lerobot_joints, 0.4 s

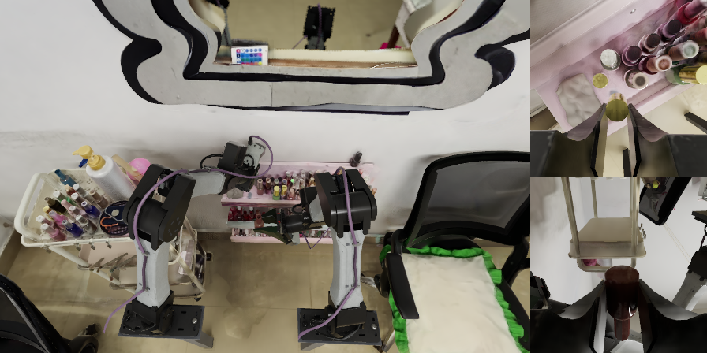R joints 10 126 45 7 -68 108, 278 -9 99, -6 93 -35, -100 -6 1, 29. L joints -23 118 68 4 7 7, 444 27 96, 58 -37 -72, -53 -85 1, 20. Camera -97 -41 950, 55 1 -83, 3 -100 0
{"right_j1.pos": 10.2, "right_j2.pos": 126.2, "right_j3.pos": 45.0, "right_j4.pos": 7.3, "right_j5.pos": -68.5, "right_j6.pos": 107.6, "right_grip.pos": 33, "left_j1.pos": -22.6, "left_j2.pos": 118.1, "left_j3.pos": 67.5, "left_j4.pos": 4.0, "left_j5.pos": 6.8, "left_j6.pos": 6.5, "left_grip.pos": 23}

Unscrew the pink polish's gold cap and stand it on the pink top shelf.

{"right_j1.pos": 10.2, "right_j2.pos": 126.2, "right_j3.pos": 45.0, "right_j4.pos": 7.3, "right_j5.pos": -68.5, "right_j6.pos": 107.6, "right_grip.pos": 0, "left_j1.pos": -22.6, "left_j2.pos": 123.5, "left_j3.pos": 64.5, "left_j4.pos": 12.4, "left_j5.pos": 6.4, "left_j6.pos": 6.6, "left_grip.pos": 0}
